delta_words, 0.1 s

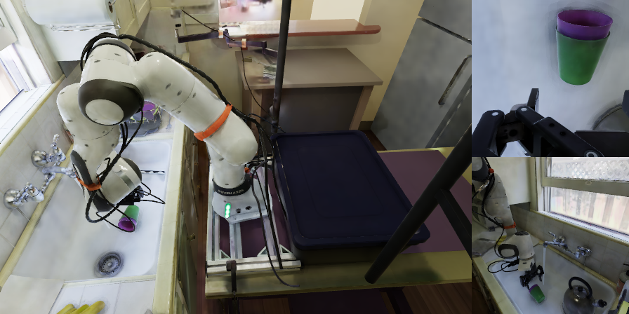R -455 896 708, -6 98 19, -100 -5 -4, 86. Camera 862, 0 67 74, 100 0 0

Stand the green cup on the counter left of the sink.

R left 12 down 26 near 17 cw 1 close 1
